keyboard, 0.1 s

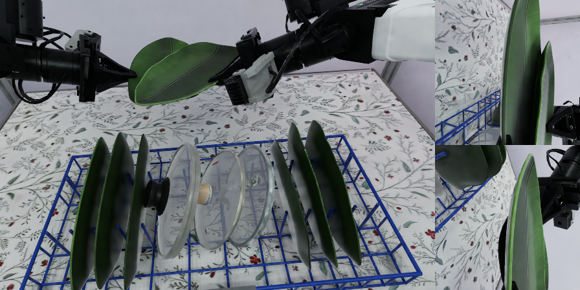R -12 260 399, -90 41 11, -37 -88 30, 2. L -178 280 454, 85 39 35, 40 -92 5, 2. Camera 486, -3 73 69, 100 3 0

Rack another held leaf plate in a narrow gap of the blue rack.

R> x2 L> x2
